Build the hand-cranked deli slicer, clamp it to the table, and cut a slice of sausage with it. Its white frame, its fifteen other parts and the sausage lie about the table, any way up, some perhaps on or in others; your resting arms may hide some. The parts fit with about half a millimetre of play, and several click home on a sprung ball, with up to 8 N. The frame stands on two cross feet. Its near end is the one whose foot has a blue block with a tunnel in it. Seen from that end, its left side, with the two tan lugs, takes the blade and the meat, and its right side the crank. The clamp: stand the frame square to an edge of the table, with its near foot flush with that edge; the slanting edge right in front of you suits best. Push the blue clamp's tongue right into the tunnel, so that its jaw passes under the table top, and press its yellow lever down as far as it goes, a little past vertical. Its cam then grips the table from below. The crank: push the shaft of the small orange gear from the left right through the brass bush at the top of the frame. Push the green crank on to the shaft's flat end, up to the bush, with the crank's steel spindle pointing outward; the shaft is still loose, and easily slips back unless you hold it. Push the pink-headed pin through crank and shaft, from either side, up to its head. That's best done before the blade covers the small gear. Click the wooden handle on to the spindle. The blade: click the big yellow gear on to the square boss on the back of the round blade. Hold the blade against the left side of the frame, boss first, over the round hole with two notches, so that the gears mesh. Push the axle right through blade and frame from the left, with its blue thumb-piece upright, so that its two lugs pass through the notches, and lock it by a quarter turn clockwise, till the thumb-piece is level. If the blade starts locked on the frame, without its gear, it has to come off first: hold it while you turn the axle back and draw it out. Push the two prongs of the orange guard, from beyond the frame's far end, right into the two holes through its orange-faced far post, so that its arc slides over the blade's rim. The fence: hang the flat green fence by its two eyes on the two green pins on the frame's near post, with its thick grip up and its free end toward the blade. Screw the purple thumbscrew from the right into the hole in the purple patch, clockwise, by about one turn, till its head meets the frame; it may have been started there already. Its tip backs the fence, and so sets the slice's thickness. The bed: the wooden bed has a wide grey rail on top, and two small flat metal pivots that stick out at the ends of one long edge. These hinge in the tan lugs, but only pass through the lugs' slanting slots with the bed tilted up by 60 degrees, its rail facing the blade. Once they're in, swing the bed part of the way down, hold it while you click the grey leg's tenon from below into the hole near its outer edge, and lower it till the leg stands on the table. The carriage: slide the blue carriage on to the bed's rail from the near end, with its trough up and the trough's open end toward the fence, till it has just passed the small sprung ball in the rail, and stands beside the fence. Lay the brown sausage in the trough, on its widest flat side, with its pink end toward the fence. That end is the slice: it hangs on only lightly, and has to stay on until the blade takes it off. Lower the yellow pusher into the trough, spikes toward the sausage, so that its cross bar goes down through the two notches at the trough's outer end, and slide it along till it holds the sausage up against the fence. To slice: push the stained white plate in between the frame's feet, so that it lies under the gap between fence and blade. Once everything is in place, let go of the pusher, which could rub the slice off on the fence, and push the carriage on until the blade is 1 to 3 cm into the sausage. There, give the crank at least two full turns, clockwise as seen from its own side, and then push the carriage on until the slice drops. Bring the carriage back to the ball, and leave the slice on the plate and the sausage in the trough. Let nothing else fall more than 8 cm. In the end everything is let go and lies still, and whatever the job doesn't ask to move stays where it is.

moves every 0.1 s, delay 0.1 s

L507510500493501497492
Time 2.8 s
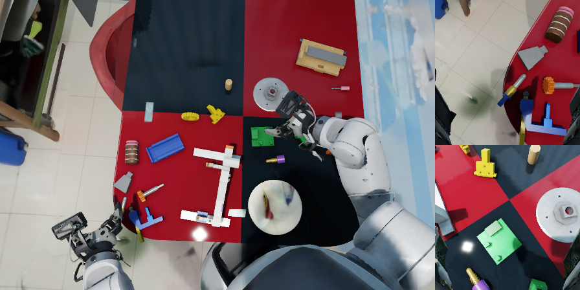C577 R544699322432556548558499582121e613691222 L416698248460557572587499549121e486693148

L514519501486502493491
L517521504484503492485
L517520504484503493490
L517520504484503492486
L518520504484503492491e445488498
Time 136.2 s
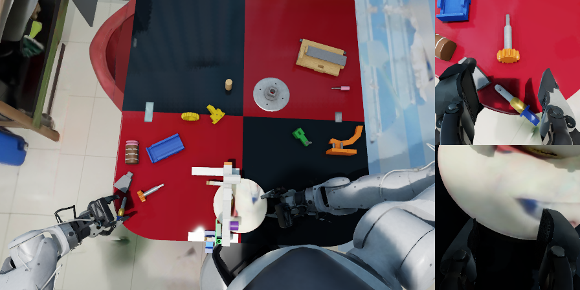C577 R537742253414550488476481595058e643650266 L428717252563563545546517413059e419626169

R483499500
R483499500
R483500500
R483499499
R483500499
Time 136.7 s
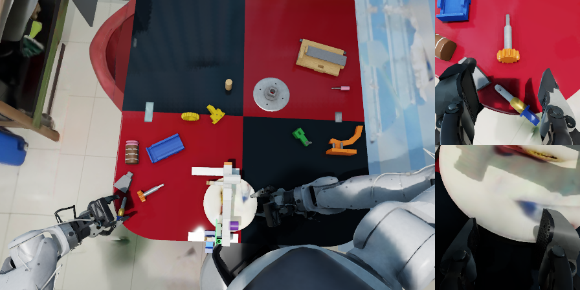C577 R529742253414549489477481595058e642656263 L428717252563563545546517413059e419626169

R483499499
R490500499
R492500499
R491501499
R490501500
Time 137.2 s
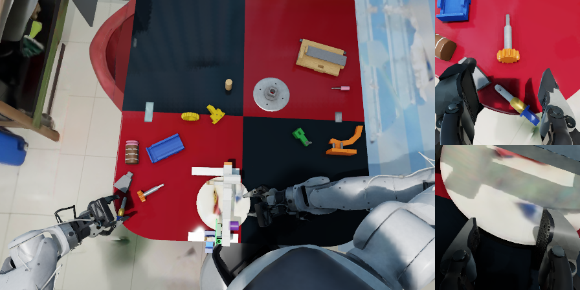C577 R523741253414549488477481595058e640661261 L428717252563563545546517413059e419626169

R495501500
R496501499
R496502499
R495502499
R495502499
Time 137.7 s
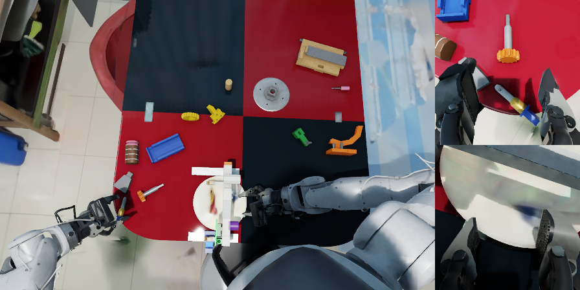C577 R520741254413549489477481595058e639663260 L428717252563563545546517413059e419626169

R495502499
R497502499
R499502498
R501502498
R501502498
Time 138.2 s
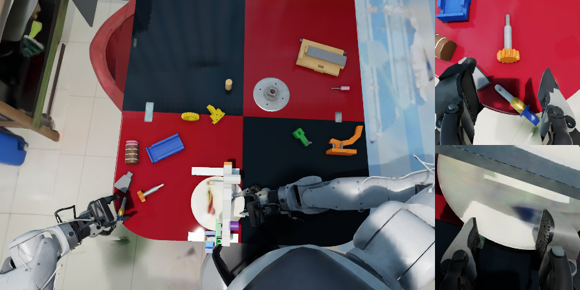C577 R518741254413549489477481595059e639663260 L428717252563563545546517413059e419625170

R501502498
R501502498
R502502498
R502502498
R501502498
R501502498
R502502498
R502502499
R502502499
R502502499
R502502498
R502502498
R502502499
R502502499
R502502499
R501502499
R501502499
R501502499
R501502499
R501502499
R512491499 L503504503495499505500
R523481498 L506507506490499511500
R517484498 L507501506494500507500
R507494498 L507500507494500507500
R500497500 L506507506489499511500
R499498501 L511505509488500513500
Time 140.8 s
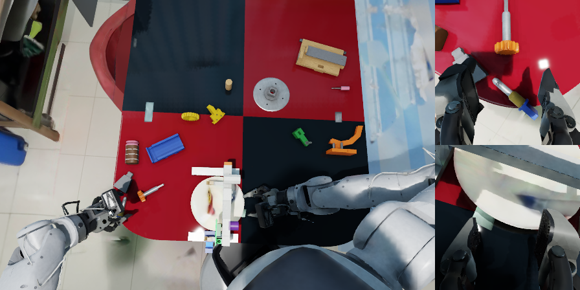C577 R524736253414549488476482595059e641657263 L430721254549580534546510412059e420621173

R499498501 L510505508488500513500e508482525
R499498501 L510505508489500513500e510482529
R499498501 L508507508488500514500
R499498501 L508507507488500513500
R499498501 L509507507488500513500
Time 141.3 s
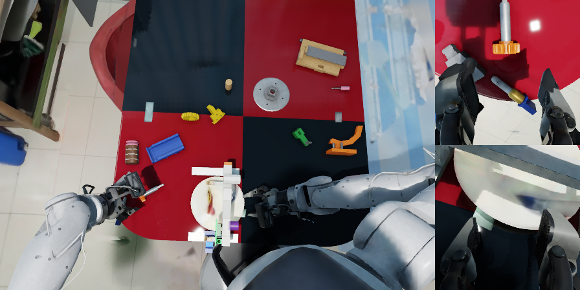C577 R524736253414549488476481595059e641657263 L434725258527595515547501412059e425615187

L507507508488499513500
L507506509488499513500
L503503506494500508500
L503503505495500507500
L501505504492499509500
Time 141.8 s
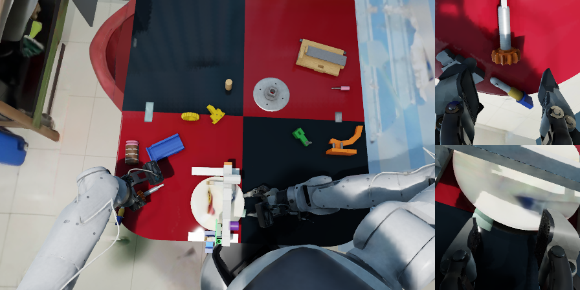C577 R524736253414549488477481595059e641657264 L436727261509600499549495413059e433613201

L506505506493500508500
L503504502496500505500
L501503502496500504500
L501503503495499505500
L504504503495500506500
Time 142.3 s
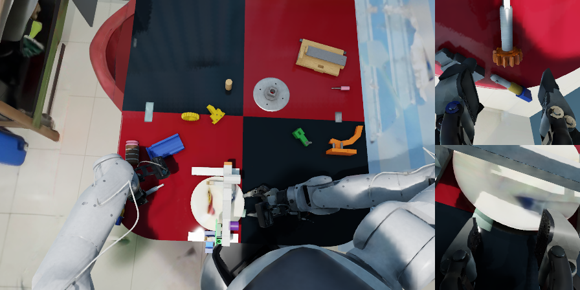C577 R524736253414549488477481595059e641657264 L438729263498599489551491414059e440615208

L503504503495500506500
L502503503495500505500
L501502501498500503500
hold
hold
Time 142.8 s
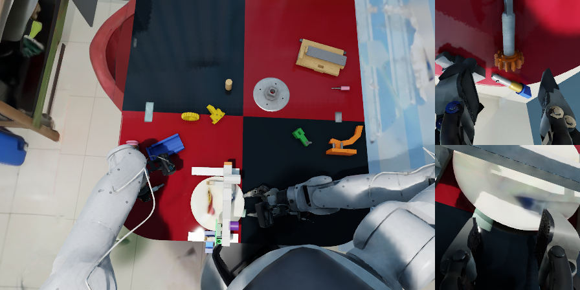C577 R524736253414549488477481595059e641657264 L440730264492598483551490415059e445618213

hold
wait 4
L494510496
L488518492
L487521489
L490517491
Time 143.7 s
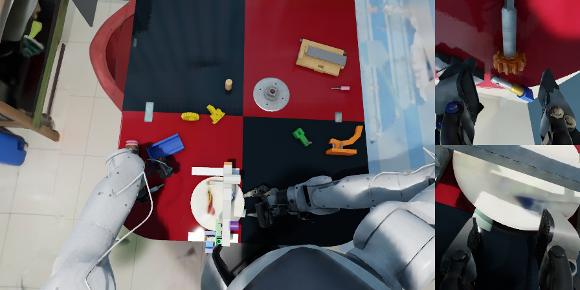C577 R524736253414549488477481595059e641657264 L436734262491598484551490414059e444619212

L494511494
L497510496
L499510498
L499510498
L500508499
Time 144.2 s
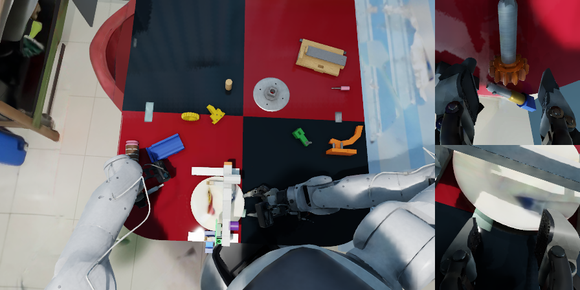C577 R524736253414549488477481595059e641657264 L434740259491598484551490415059e443623212

L500508499
L500508499
L500508498
L501506499
L501503500
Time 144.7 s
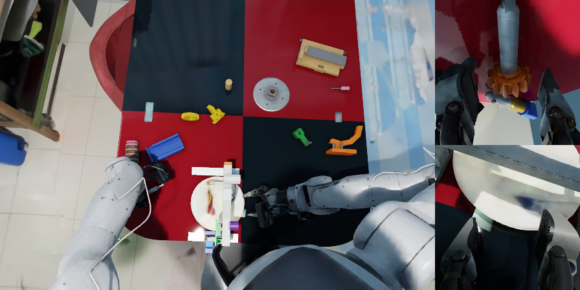C577 R524736253414549488477481595059e641657264 L433743259491598484551490415059e443626212

hold
hold
hold
hold
L501501500500500500460
L501500500500500500460
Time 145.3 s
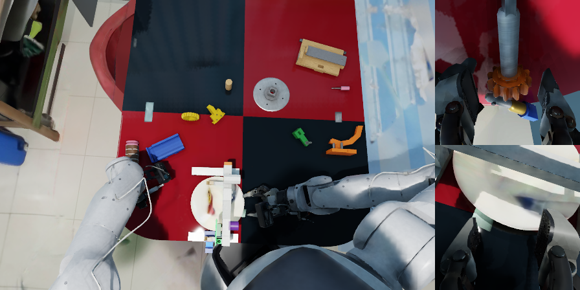C577 R524736253414549488477481595059e641656264 L434744259491598484551490415046e443627212

L500500500500500500460
L500500500500500500460
L500500500500500500460
L500500500500500500460
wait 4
L500477500
L500455500
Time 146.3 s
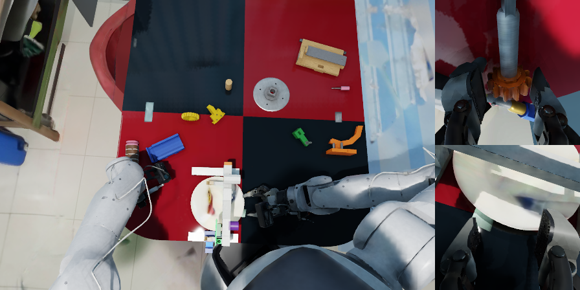C577 R524736253414549488477481595059e641656264 L434741258492598483551489415042e443625211

L498464503
L499487503
hold
hold
hold
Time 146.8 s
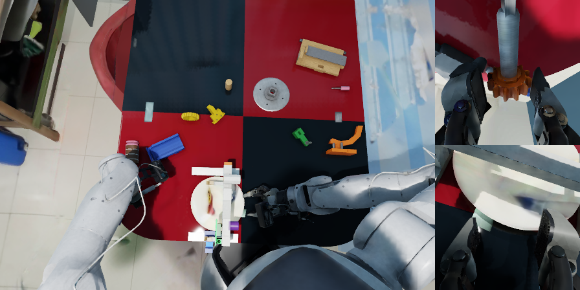C577 R524736253414549488477481595059e642655265 L434732259491598484551490415042e441616209

R510499512498506496500 L513493505505505500490
R520498523495512493500 L526486510511510500490
R517499516497508494500 L522487507508508499490
R518500515497508493500 L521486506508508499490
R521499522495512491500 L526484510512510500490
R516499516497507493500 L522487507508508499490
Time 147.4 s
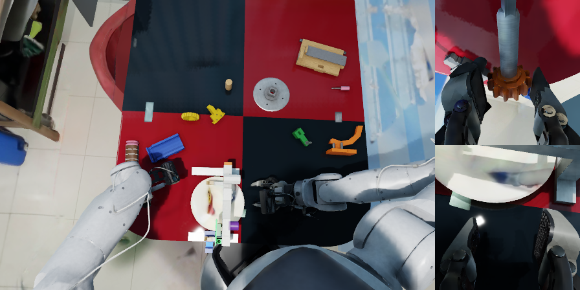C577 R532735265419559502496491600059e641645271 L445726264490599503537507407042e439609206

R517499515497507494500 L521488506508509499490e494492491
R522499523495512492500 L525485510512511500490e492492489
R517500516497507493500 L524488507508508499490
R516499515497506493500 L523487507508508499490
R521498522495512492500 L526484511512510499490
